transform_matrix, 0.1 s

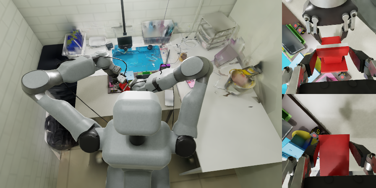R 429 89 88, 38 33 -86, -85 49 -19, 62. L 430 121 166, 2 -32 -95, -85 49 -19, 62. Camera -187 -14 1140, 50 1 -87, 4 -100 1
right matrix: -0.359 -0.851 0.384 0.429 -0.804 0.491 0.335 0.089 -0.473 -0.188 -0.861 0.088; gripper: 0.062
left matrix: -0.527 -0.850 0.021 0.430 -0.808 0.493 -0.324 0.121 0.265 -0.188 -0.946 0.166; gripper: 0.062

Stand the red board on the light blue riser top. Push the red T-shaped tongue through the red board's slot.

right matrix: -0.359 -0.851 0.383 0.429 -0.804 0.491 0.336 0.089 -0.474 -0.188 -0.861 0.088; gripper: 0.021
left matrix: -0.524 -0.851 0.021 0.435 -0.810 0.491 -0.322 0.128 0.264 -0.185 -0.947 0.157; gripper: 0.021
